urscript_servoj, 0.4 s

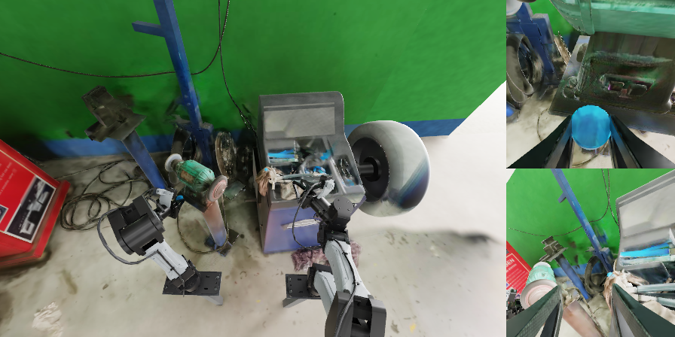R joints -10 52 19 33 -44 26, 305 -165 1048, 83 56 0, 50 -74 -44, 46. L joints 42 103 34 19 52 42, 337 360 839, 83 -31 -47, -34 -94 2, 34. Camera -120 -1 1676, 62 1 -79, 3 -100 0
servoj([-0.1749, 0.9052, 0.3253, 0.5811, -0.7720, 0.4573]) # right
rq_move(136) # right
servoj([0.7405, 1.7893, 0.5884, 0.3263, 0.9009, 0.7340]) # left
rq_move(167) # left

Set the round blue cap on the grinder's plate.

rq_move(137) # right
servoj([0.6840, 1.8911, 0.5795, 0.4802, 0.8572, 0.6699]) # left
rq_move(183) # left
